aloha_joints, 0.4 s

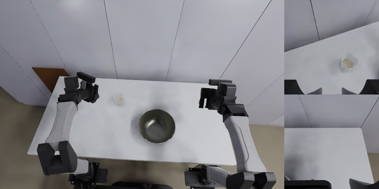R joints 0 72 71 -42 0 0, 333 -306 248, 73 0 -68, -1 -100 0, 73. L joints 9 83 70 -31 26 22, 386 305 198, 71 -33 -62, -41 -91 2, 40. Camera -113 35 991, 55 0 -84, 3 -100 2
[0.162, 1.448, 1.229, -0.542, 0.456, 0.379, 0.54, -0.005, 1.260, 1.241, -0.734, 0.002, 0.007, 0.99]

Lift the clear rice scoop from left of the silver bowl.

[0.222, 1.684, 1.290, -0.601, 0.763, 0.780, 0.54, -0.005, 1.260, 1.241, -0.734, 0.002, 0.007, 0.99]
